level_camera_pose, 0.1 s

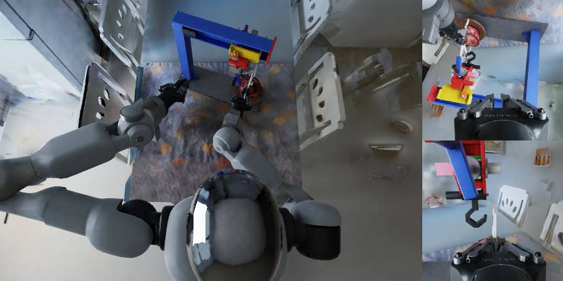R 149 1063 588, 36 25 90, 93 0 -37, 6. L -88 839 488, 41 50 76, -91 20 36, 14. Camera 1217, -1 95 31, 100 1 0
R537766397536525590593500463006 L478710372541550576409520536014

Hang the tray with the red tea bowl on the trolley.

R537766397536525590593500463000 L483709377538551577408514536012
